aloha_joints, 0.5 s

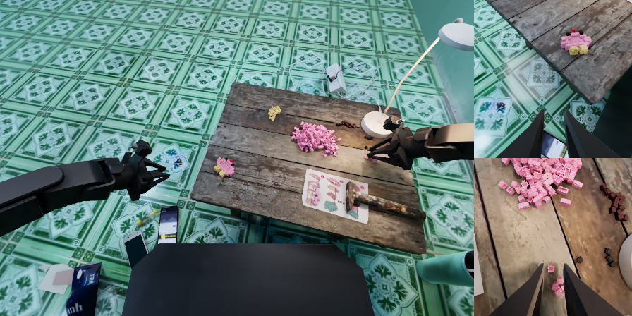R joints -32 54 50 -60 -33 50 13, 543 -376 35, 33 48 -81, 84 -54 2, 21. L joints 20 -59 -59 97 44 -16 -14, 460 223 64, 42 -62 -67, -82 -57 0, 22. Torso joints 273. Base. Camera 217 24 570, 50 1 -87, 0 -100 0
[0.353, -1.031, -1.034, 1.696, 0.775, -0.279, -0.244, 0.22, -0.557, 0.940, 0.866, -1.056, -0.581, 0.872, 0.229, 0.21, 0.273, 0.000, 0.000, 0.000]

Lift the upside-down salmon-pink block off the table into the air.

[0.353, -1.031, -1.034, 1.696, 0.775, -0.279, -0.244, 0.22, -0.557, 0.932, 0.872, -1.047, -0.578, 0.874, 0.229, 0.22, 0.273, 0.000, 0.000, 0.001]
